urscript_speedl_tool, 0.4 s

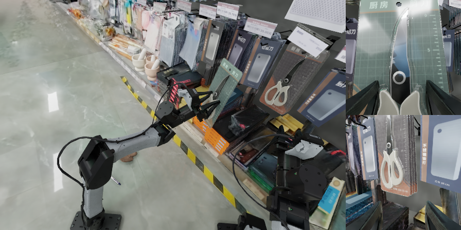R 401 402 323, 35 -26 90, 93 2 -35, 50. L 163 378 461, 86 -43 29, 33 2 -94, 54. Camera 821, 2 72 70, 100 -3 0

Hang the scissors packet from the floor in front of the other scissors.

speedl(in_tool([0.037, -0.073, 0.006, 0.43, 0.09, 0.16]), a=5) # right
rq_move(124) # right
speedl(in_tool([-0.050, 0.061, 0.098, 0.00, 0.23, 0.01]), a=5) # left
rq_move(124) # left
